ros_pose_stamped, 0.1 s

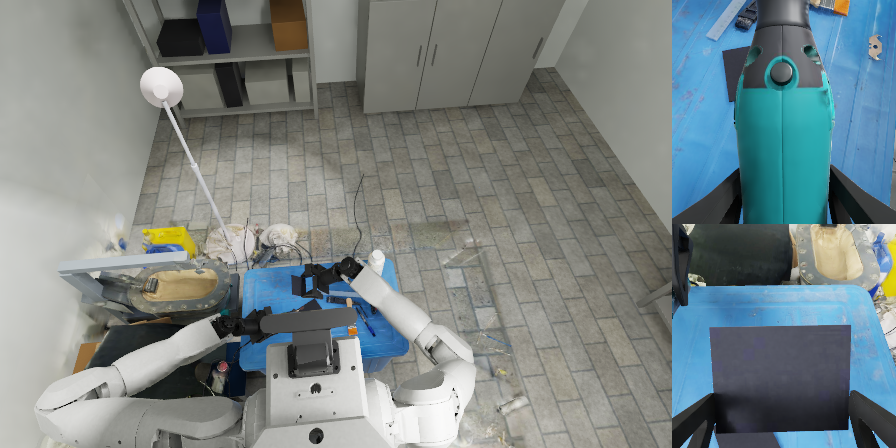R 515 48 145, 0 84 -54, 100 -1 -1, 79. L 383 166 111, 20 -69 -69, -96 -28 0, 50. Camera -97 -35 1456, 56 -4 -83, -9 -100 -1
right_pose: {position: {x: 0.5155, y: 0.0479, z: 0.1445}, orientation: {x: -0.625, y: -0.616, z: -0.338, w: 0.340}}
right_gripper: {position: 0.0789}
left_pose: {position: {x: 0.3834, y: 0.1657, z: 0.1109}, orientation: {x: 0.737, y: -0.551, z: 0.312, w: 0.236}}
left_gripper: {position: 0.0504}

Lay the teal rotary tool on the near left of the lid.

right_pose: {position: {x: 0.5238, y: 0.0729, z: 0.1226}, orientation: {x: -0.660, y: -0.633, z: -0.290, w: 0.282}}
right_gripper: {position: 0.0726}
left_pose: {position: {x: 0.3744, y: 0.1478, z: 0.0984}, orientation: {x: 0.750, y: -0.567, z: 0.271, w: 0.207}}
left_gripper: {position: 0.0297}
